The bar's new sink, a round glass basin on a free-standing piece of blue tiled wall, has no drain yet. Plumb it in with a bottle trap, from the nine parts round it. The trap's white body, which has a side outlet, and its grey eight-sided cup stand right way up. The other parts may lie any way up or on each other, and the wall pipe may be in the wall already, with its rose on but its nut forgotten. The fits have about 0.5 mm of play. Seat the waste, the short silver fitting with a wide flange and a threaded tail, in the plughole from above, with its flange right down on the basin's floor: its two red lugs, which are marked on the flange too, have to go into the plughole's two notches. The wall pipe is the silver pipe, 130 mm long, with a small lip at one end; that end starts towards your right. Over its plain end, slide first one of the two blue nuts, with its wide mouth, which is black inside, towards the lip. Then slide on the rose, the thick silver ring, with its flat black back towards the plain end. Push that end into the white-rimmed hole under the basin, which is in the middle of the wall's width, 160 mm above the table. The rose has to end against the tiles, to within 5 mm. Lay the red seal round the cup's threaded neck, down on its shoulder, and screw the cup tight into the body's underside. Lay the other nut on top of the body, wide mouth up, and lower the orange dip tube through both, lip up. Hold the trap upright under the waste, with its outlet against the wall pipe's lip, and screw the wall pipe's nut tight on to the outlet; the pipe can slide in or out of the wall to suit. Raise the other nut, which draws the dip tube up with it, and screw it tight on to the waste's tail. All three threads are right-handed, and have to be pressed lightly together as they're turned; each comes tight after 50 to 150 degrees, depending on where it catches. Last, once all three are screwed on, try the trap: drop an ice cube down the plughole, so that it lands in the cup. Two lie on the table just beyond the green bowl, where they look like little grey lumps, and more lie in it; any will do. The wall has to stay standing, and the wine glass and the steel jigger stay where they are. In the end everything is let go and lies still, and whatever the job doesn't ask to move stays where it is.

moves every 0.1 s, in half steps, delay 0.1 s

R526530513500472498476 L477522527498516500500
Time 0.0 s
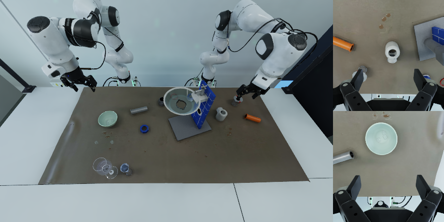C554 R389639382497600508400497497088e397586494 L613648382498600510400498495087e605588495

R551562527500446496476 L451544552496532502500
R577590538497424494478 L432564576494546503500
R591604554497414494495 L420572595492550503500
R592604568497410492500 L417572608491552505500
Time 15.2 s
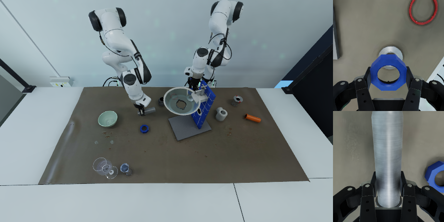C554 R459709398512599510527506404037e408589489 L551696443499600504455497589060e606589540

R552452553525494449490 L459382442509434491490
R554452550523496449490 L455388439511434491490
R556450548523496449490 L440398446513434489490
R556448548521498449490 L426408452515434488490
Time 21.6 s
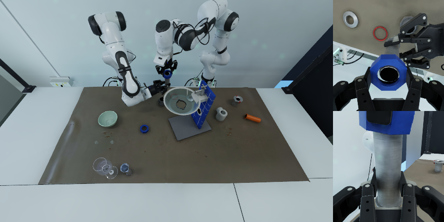C554 R505673444585492552552504415037e409591482 L501654442507597523405514472060e587588503

L502510504492502505490
L504508500492502505490
L504508496491502505490
L503510494491502505490
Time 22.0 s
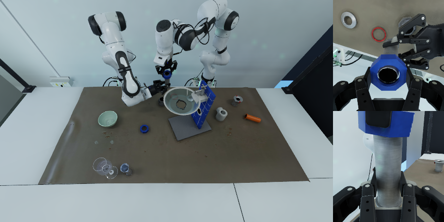C554 R505673444585492552552504415037e409591482 L501655442506598521405512472060e588588504

L505512493489502505490
L506516495486504504490
L506518499486504504490
L506520501484504504490
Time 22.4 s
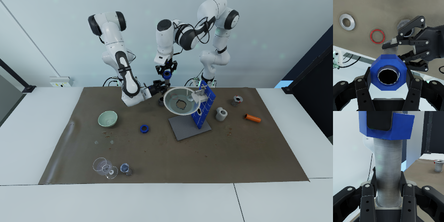C554 R505673444585492552552504415037e409591482 L501656442505598517405510471060e588587507

L506516501488504503490
L506510501490506503490
L504508502494506503490
L504506502496506500490
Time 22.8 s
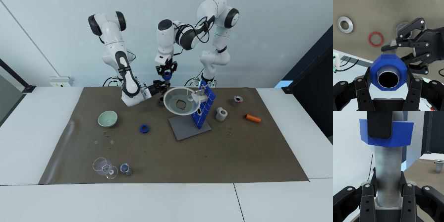C554 R505673444585492552552504415037e409591482 L501657442504599513405508470060e589587510

L504504502496506500490
L504504502496506500490
L504504502
L504502502
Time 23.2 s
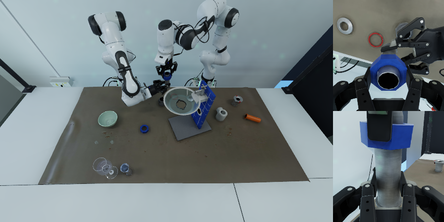C554 R505673444585492552552504415037e409591482 L501658442504599513404508471060e589587511

L504500502
L504500502
hold
hold
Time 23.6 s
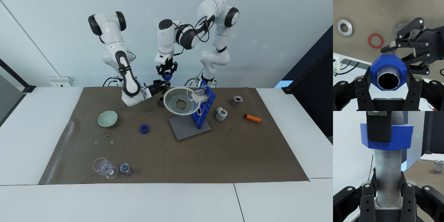C554 R505673444585492552553504415037e409591482 L501658442504599511404507472060e589587512

hold
L502506500
L502512500
L502516502
L502514500500500500514
L500508500500500500514
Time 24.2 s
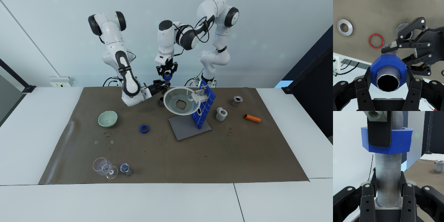C554 R505673444585492552553504415037e409591482 L502659442505599511404508472060e589587512

L500502498500500500514
L500500498500500502511
L498498496
L498496496
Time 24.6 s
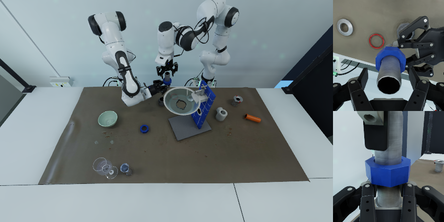C554 R505673444585492552552504415037e409591482 L502660443505599511404508473073e590587512

L496496496
L496498498
L496498498
L496500500
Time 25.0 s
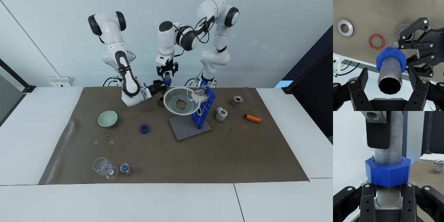C554 R505673444585492552552504415037e409591482 L502660442505599511404508473073e590587513

L496500500
L496500502
L496500502
hold
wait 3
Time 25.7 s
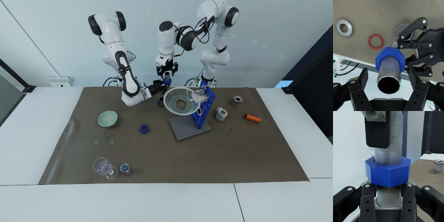C554 R505673444585492552552504415037e409591482 L502660442504599511404507473073e590587513

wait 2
L500470498
L498438496
L518420498500496502511
L538410500502492504511
L567430503505486509511
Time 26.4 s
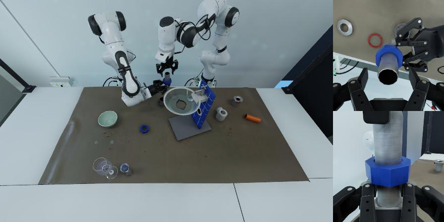C554 R505673444585492552552504415037e409591482 L502653442502599511404505472078e590587514

L589450506506480513500
L602470509506478513500
L610500512506474513500
L610520516505474511500
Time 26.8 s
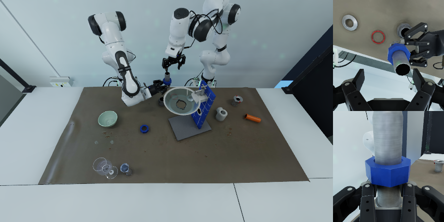C554 R505673444585492552552504415037e409591482 L511645441492599514407498463084e594586521

L595530518505476509500
L578552514503476508500
L566570511503476506500
L559582510505476506500
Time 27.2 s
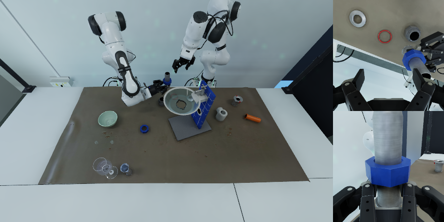C554 R505673444585492552552504415037e409591482 L524648442484597516413494452084e598587532

L557590508507476505500
L559592508507476505500
L559592506507476505500
L557590508511478511500
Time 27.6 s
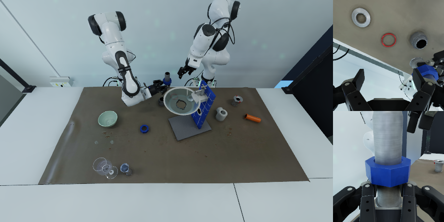C554 R505673444585492552552504415037e409591482 L532660443478596518419492442084e599588538

L557590508516478514500
L557588508518478516500
L557588508520476518500
L555588508522476520500
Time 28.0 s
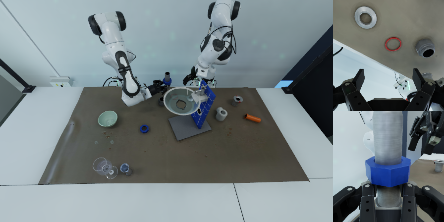C554 R505673444585492552552504415037e409591482 L540673443468592523427491432084e600589539

L547578507520478518500
L545578503527482523500
L540578502531484529500
L540580498538486534500
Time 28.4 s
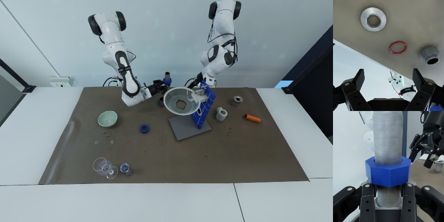C554 R505673444585492552552504415037e409591482 L547684445454584528436490424084e601588536

L538582494542488538500
L534576494544490537500
L532572494544490537500
L526566495542492536500
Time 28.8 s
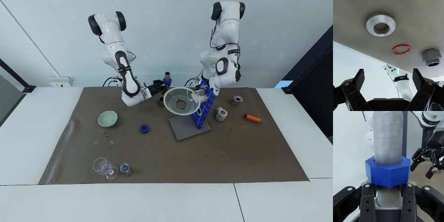C554 R505673444585492552552504415037e409591482 L553695446437569536444492418084e603586523

L521558494540494534500
L513538491529496525500
L505532489522498518500
L499528492518500514500
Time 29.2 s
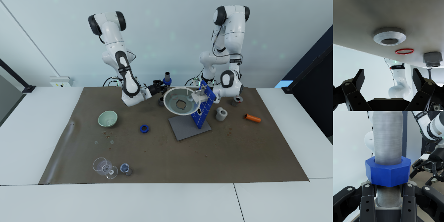C554 R505673444585492552552504415037e409591482 L557704447426553542449497414084e604586506

L495522494515502512500
L494520497511502509500
L494518497509502507500
L494518497507502505500
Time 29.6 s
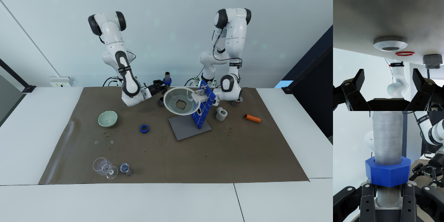C554 R505673444585492552552504415037e409591482 L556708447424548543450498413084e604587499

L494518497506504503500
L492520497506504503500
L492522497506502503500
L491520495506502501500
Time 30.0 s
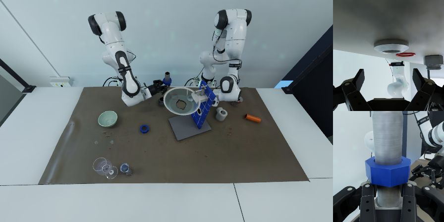C554 R505673444585492552552504415037e409591482 L556709447423547544450499413084e604588497

L491518495
L493514495
L493512493
L493510493
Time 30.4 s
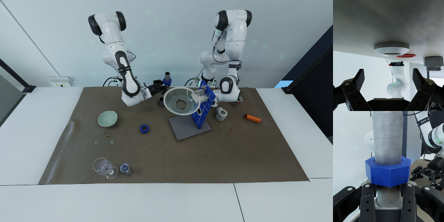C554 R505673444585492552552504415037e409591482 L556710448423546544450499413084e604588496

L493510493
L493510493
L495508492
L499504494
L502500496
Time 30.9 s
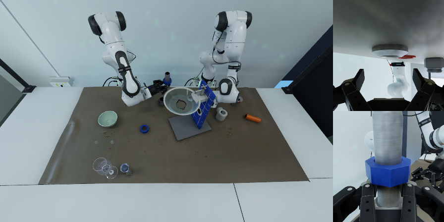C554 R505673444585492552552504415037e409591482 L555712447423545546449500414084e604589493

L504496500
L502494502
L502494504
L501494506
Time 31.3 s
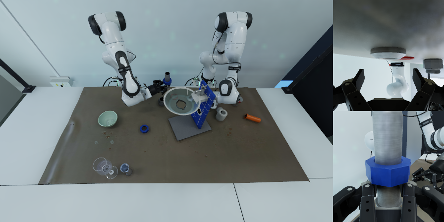C554 R505673444585492552552504415037e409591482 L555712446423545545449501414084e604589492

L501494506
L499494506
L501494506
L501494506
L500494504
L500494504
L500496504
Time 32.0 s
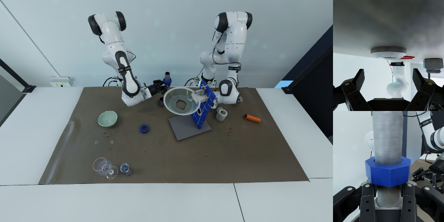C554 R505673444585492552552504415037e409591482 L555712446423545546449501414084e604589492

L502496504
L502498504
L502498504
L502500504
hold
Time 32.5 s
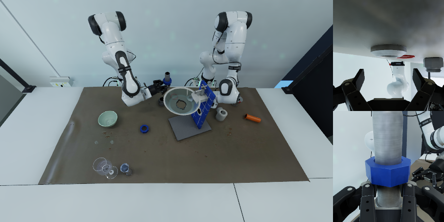C554 R505673444585492552552504415037e409591482 L555711447423545546449500414084e604589492

hold
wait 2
L494516503
L491526505
L487536506
